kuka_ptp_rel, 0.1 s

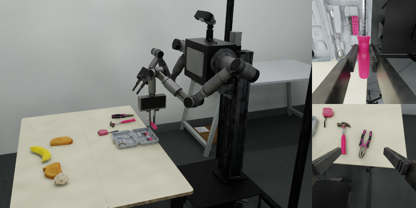R joints 107 -64 -70 -136 38 118 5, 340 -398 183, 61 4 -79, 6 -100 0, 75. L joints -120 -124 144 -72 -8 116 26, 357 1 102, 0 -1 -100, -100 0 0, 19. Camera 939 1679 872, -32 -88 -34, -94 34 0

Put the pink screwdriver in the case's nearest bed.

R: GRIP(75.9)
L: PTP_REL {A1 0.90, A2 0.62, A3 0.32, A4 1.45, A5 0.30, A6 -2.38, A7 0.32}
L: GRIP(6.1)
